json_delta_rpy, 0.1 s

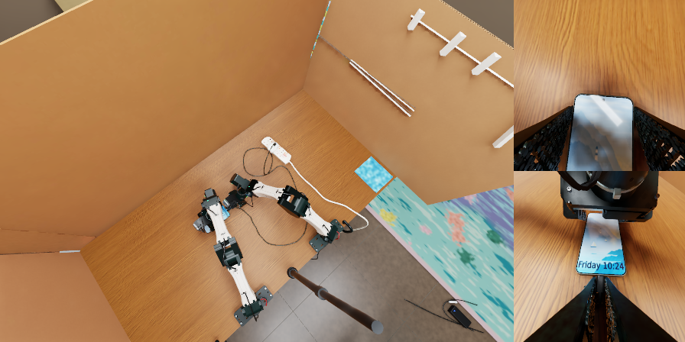R 454 50 15, 1 82 -57, 100 2 4, 15. L 456 200 15, -6 55 -83, 100 6 -3, 79. Camera 200 76 1299, 23 -21 -95, -65 -76 1

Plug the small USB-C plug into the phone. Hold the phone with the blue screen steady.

{"right": {"position": {"x": 1.2, "y": -1.3, "z": 0.0}, "rotation": {"roll": -0.2, "pitch": -0.1, "yaw": -0.3}, "grip": 0.31}, "left": {"position": {"x": 0.2, "y": -0.5, "z": 0.2}, "grip": 1.00}}
